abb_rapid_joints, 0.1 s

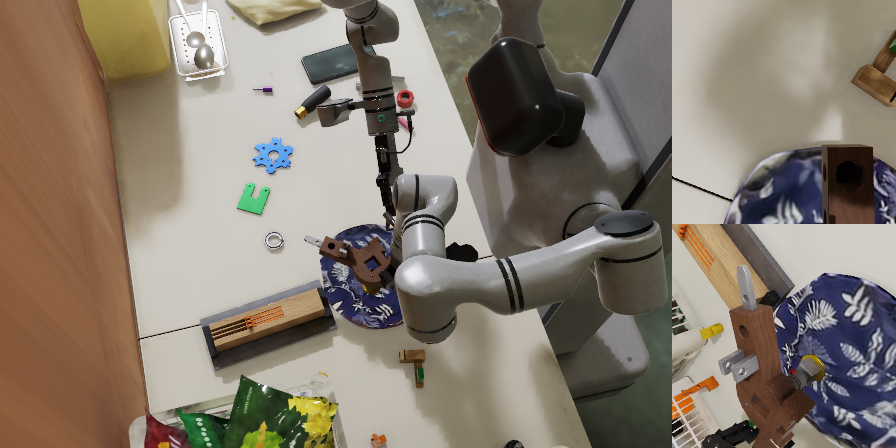R joints -99 -75 -58 -105 -100 60 282, 190 -96 132, 0 76 -65, -50 -56 -66, 38. L joints -84 -95 156 101 103 71 -39, 209 35 97, 1 -1 -100, 91 41 1, 29. Camera 436 542 1385, -9 -44 -89, -98 21 0
T_ROB_R: MoveAbsJ [-99.0,-75.1,-58.2,-105.2,-100.0,60.4,282.3], vmax, fine, tool0;
T_ROB_R: g_MoveTo 37.7;
T_ROB_L: MoveAbsJ [-83.9,-95.3,155.9,100.8,103.3,70.7,-39.1], vmax, fine, tool0;
T_ROB_L: g_MoveTo 28.9;

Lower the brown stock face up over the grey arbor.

T_ROB_R: g_MoveTo 36.7;
T_ROB_L: MoveAbsJ [-82.6,-95.8,156.8,99.9,103.8,70.4,-38.0], vmax, fine, tool0;
T_ROB_L: g_MoveTo 0.0;
